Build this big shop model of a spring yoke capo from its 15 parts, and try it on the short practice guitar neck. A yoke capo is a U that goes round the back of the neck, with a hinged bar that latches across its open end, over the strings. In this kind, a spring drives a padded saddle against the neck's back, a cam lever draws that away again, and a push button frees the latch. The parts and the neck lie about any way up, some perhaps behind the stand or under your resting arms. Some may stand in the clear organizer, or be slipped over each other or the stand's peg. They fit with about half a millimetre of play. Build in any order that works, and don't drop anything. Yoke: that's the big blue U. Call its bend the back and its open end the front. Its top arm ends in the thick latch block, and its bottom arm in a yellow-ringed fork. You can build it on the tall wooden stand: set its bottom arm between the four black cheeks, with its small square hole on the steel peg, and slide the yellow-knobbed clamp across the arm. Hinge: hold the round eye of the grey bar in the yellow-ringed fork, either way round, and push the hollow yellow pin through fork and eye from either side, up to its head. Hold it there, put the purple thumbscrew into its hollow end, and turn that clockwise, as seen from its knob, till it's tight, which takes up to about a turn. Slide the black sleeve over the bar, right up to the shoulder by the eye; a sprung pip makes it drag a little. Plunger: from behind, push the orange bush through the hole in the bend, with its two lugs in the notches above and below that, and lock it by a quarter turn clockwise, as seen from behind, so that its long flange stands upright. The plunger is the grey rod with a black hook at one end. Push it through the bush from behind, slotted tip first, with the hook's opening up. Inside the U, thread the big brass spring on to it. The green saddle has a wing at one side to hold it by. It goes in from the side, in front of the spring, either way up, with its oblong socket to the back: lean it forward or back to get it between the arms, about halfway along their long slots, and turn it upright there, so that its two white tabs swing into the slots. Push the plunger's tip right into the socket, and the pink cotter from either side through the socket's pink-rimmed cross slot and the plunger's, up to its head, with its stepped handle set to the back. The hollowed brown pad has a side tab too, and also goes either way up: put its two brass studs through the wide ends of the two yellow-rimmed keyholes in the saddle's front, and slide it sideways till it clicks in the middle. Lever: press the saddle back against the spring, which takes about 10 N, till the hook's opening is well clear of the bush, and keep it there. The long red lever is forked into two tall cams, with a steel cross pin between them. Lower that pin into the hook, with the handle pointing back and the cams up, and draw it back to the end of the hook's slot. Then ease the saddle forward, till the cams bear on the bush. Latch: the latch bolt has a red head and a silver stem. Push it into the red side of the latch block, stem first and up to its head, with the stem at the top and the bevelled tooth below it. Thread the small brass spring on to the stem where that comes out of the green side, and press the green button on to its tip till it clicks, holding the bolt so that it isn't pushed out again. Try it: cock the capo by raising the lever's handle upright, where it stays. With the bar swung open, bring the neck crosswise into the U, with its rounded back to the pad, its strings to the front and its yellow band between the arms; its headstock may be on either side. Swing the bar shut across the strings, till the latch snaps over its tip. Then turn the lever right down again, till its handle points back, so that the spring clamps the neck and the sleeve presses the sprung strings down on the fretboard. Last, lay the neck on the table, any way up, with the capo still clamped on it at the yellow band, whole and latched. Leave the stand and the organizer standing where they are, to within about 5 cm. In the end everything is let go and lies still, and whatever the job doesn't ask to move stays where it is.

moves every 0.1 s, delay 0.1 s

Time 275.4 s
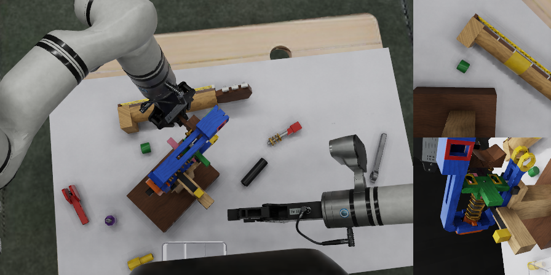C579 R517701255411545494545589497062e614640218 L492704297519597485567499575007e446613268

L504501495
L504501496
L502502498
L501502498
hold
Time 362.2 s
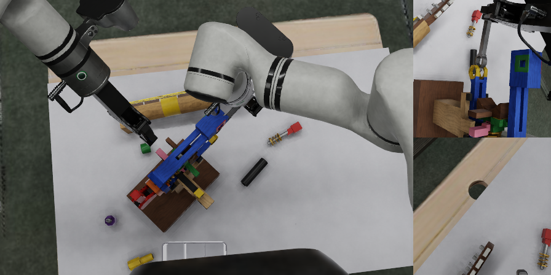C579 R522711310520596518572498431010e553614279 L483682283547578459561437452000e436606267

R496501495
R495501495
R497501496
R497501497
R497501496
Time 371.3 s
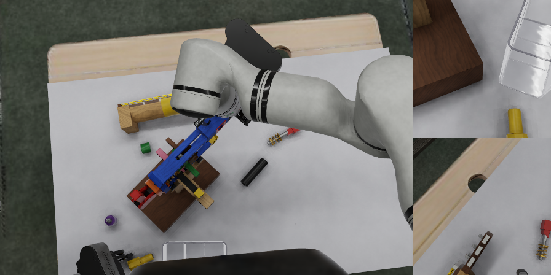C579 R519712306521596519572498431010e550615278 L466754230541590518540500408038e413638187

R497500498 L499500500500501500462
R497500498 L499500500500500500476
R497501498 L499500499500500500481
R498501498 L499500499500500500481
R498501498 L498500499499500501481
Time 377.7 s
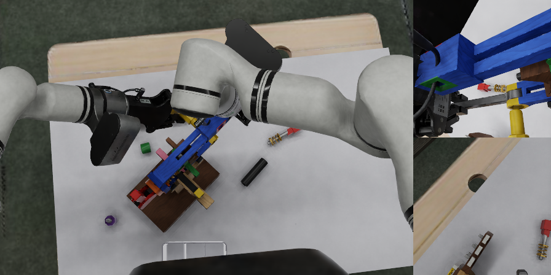C579 R519712306521596519572498431010e550615278 L494714303572569512448565445020e425635246

R498501498 L501501499
R498501499 L502500500
R498500499 L502500500
R498500498 L502500499
R498500498 L502500499
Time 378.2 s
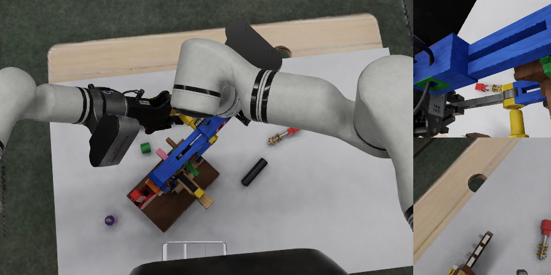C579 R519712306521596519572498431010e550615278 L494714303572569511447564445020e426636246

R498500499
R498501499
R498501498
R498500499
R499499500
hold
hold
hold
hold
R499499500
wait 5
R500499500
R500499501
hold
hold
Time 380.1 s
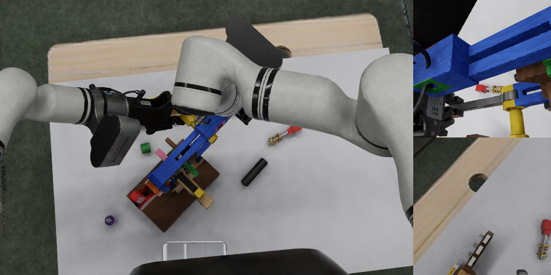C579 R519711306520596518573498431010e550615278 L494714302572569511447564445020e426636246

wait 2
L501500499500500499490
L502500498499501499490
L503499498498501498490
L505497499
L506497498499502498490
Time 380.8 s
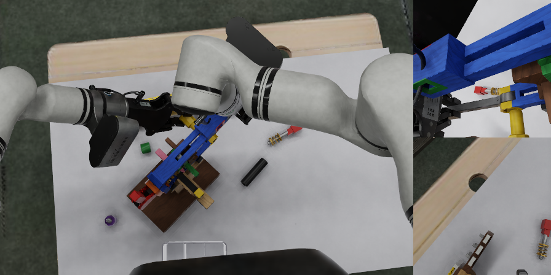C579 R519711306520596518572498431010e550615278 L494715302573568510447564444020e427636247

L506498497498502497490
L506497497498502498490
L505497497
L505497497
L505497497
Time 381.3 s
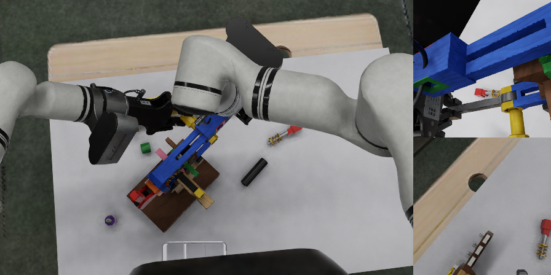C579 R519711306520596518572498431009e550615278 L494715302574567508447564444020e429635249

L505497497
L504497497
L504497497
L505497497
L505497497
L504497497
L504497497
L505497497
L505497497
L504497497
L504497497
L505497497
L505497497
L504497497
L504497497
L505497497
L505497497
L505497497
L504497497
L504497497
L504497497
L504497497
L505497496
L507497494
L508497493
L509497491
L500500500500500500490
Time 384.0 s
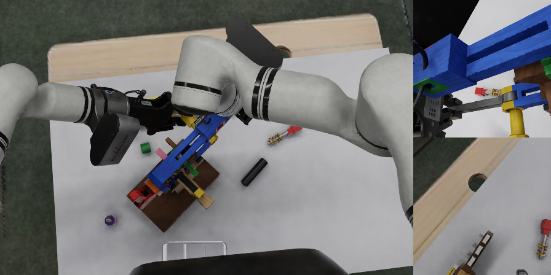C579 R519711306520596518572497431009e550615278 L495715302573568509447564444020e428635248

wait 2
L502499499
L502499499
L501498499
L500498500499501499490
L500497501
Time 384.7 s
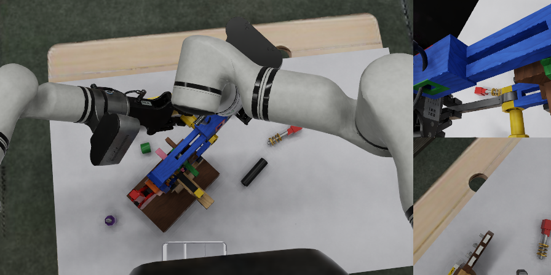C579 R519711306520596518573498431009e550615278 L494715302573568509447564444020e428635248

L500496502499501498490
L500497502
L501499501
hold
hold
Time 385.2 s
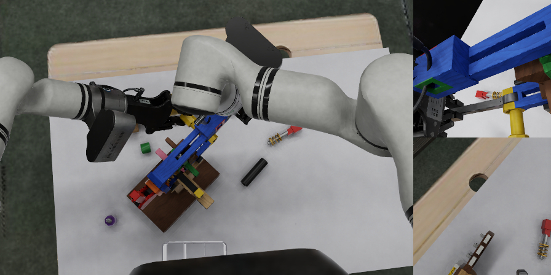C579 R518711306520596518573498431009e550615278 L494714302574566507447564444020e430634250

hold
hold
hold
L499500501499498499490
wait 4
L501500499
L502500498
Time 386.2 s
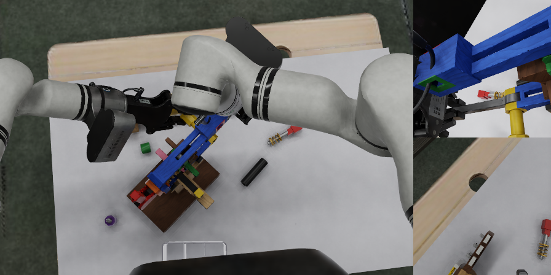C579 R519711306520596518573498431009e550615278 L495714302575566507449565443020e430635250

L502500496
L503500495
L502500496
L502499497
L501499498
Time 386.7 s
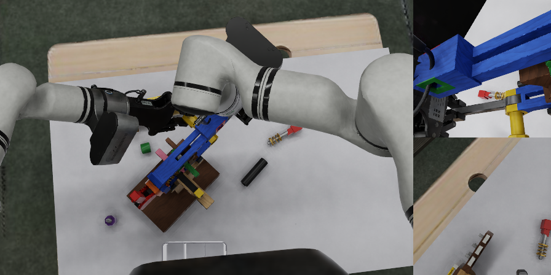C579 R519711306520596518572498431009e550615278 L495714302575566508450565443020e429635248

L501500497
L501499497
L501499498
L501499498
L501499498
L501499498
L501499498
L501499498
L501499498
L503499496
L504499495
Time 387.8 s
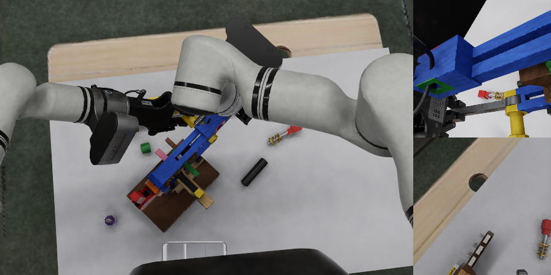C579 R519711306520596518573498431009e550615278 L496714301575566508449564443020e429636248

L503500495
L503500496
L504500495
L505500494
L504500495
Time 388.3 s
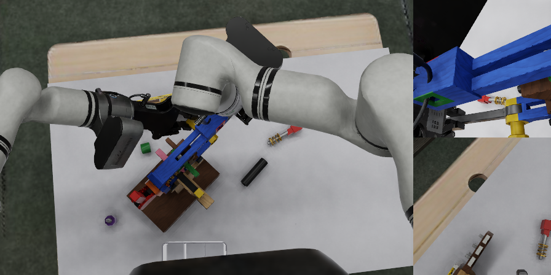C579 R519711306521596518572498431009e550615278 L498714300575566508449565443020e428636246

L503500496
L503500496
L504500495
L504500495
L500500500
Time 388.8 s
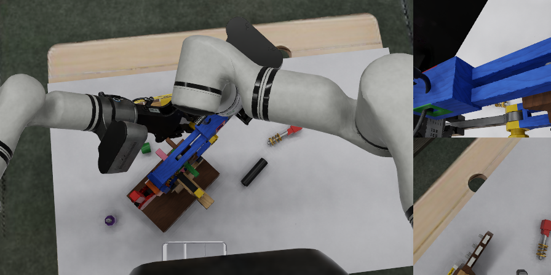C579 R519711306521596518572497431009e550615278 L499714298575566509449565443020e427637245

L500500500500500500490
hold
hold
hold
L501500498
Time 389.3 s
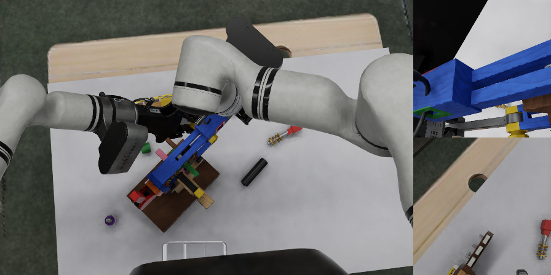C579 R519711306521596518572498431009e550615278 L499714298575566508449565443020e426637244

L502499496
L502499497
L502499498
L501499498
L501499498
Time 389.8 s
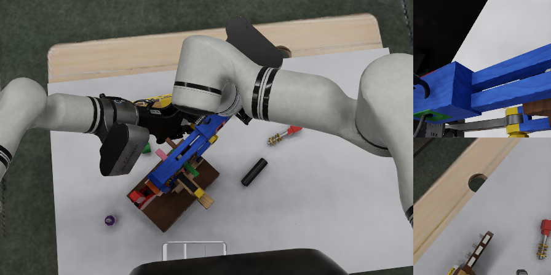C579 R519711306520596518572498431009e550615278 L499714298574566509449565443020e426638244

L501499498
L501499498
L501499498
L501499498
L502499497
L503499496
L502499497
L502499497
L502499497
L502499497
L502499497
L502499497
L502499497
L502499497
R500500500500500500514 L502499497
R500500500500500500514 L502499497
